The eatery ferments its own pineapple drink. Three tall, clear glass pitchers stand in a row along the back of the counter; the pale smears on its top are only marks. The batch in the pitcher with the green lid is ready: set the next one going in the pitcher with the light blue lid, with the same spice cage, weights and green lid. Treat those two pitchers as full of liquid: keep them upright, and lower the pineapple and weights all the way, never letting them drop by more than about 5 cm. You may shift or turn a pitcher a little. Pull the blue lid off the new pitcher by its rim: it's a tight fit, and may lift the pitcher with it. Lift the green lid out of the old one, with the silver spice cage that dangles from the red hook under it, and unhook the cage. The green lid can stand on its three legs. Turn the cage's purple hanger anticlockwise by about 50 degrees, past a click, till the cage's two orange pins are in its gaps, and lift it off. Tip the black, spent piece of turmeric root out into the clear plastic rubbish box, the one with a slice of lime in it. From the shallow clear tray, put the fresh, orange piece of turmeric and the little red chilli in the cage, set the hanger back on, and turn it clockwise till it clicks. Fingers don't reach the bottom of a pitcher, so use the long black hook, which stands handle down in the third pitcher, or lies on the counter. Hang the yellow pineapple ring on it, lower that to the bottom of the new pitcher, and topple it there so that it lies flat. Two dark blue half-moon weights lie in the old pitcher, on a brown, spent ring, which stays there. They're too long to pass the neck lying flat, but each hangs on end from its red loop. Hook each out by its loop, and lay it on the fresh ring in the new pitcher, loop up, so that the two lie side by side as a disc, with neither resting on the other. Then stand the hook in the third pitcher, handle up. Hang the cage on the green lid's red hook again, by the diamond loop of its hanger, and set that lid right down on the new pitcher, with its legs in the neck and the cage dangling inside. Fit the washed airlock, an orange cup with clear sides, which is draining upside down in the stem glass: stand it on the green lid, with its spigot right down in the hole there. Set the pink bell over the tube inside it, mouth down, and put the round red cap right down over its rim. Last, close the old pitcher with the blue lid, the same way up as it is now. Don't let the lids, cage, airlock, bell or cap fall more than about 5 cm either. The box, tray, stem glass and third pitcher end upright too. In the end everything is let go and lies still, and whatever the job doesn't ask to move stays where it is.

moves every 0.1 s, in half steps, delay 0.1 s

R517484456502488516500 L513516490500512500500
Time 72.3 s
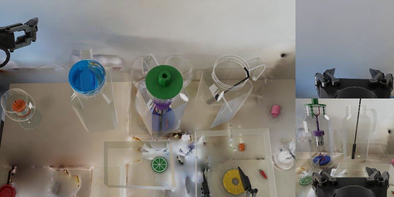C566 R550720295486528595599501515090e589656145 L442643353512557581599497488089e362607237

R535470410504476533500 L524532481500524500500
R550472387497466524500 L527544473498528502500
R547462391494462515500 L530544471498528502500
R531436425487456494500e532324538 L530542471500528500500
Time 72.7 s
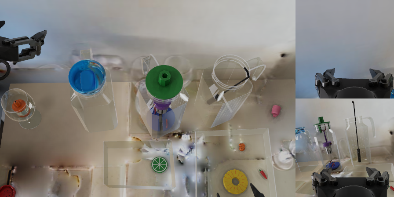C566 R556710280465518592593520531090e599632148 L446648350525557579596498472089e360612234

R519422456479454475500e485326526 L527544473500528500500e493514475
R511400495480460465500 L527542473498528502500e496506479
R501410510479464461500 L525536473498526502500
R489418521479468461500 L521532474498526502500
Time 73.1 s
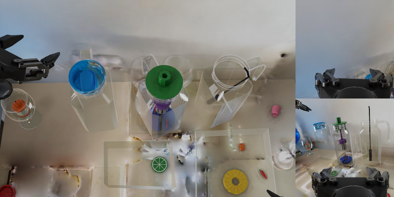C566 R560694274444537575583514555090e600600154 L453656344540557572588498452089e358616230

R489428525481472459500 L519534476498528502500
R484432528480472461500e472448517 L515530480498526502500
R486436533480472463500e495464524 L513528479498526502500
R483436538484472464500 L513524479498526502500e502484496
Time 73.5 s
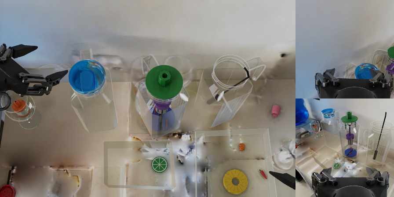C566 R558680279445562556574505567090e593584160 L457662338553558562576500435089e358618228

R481438538482474464500 L510522481496526502500e504476500
R477438542480474463500 L508516483498526502500
R474438545480474465500 L506514487498526502500
R467438552478472465500 L506516485498526504500
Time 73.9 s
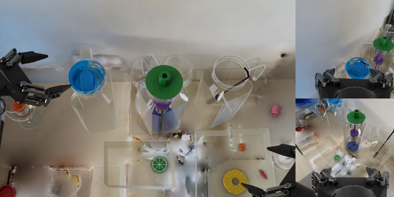C566 R555668286455581537563499578090e597574173 L460666334564559549561499421089e358615229

R463438556476472465500 L506518485498526504500e512462520
R447438570474472465500e397370671 L501512492498514502500e508466513
R436438579470474464500e339370680 L494504503
R430460582474478469500
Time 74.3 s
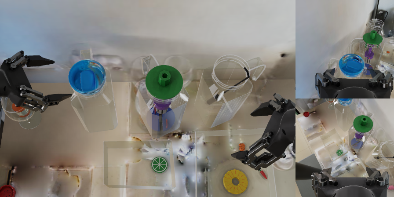C566 R546654298470594514547502588090e590557201 L461668331569561538549499413089e360610232

R415478584480482481500
R402502575490486499500e423484622
R393520570499490512500e450498599
R396538558503494523500 Le506478501
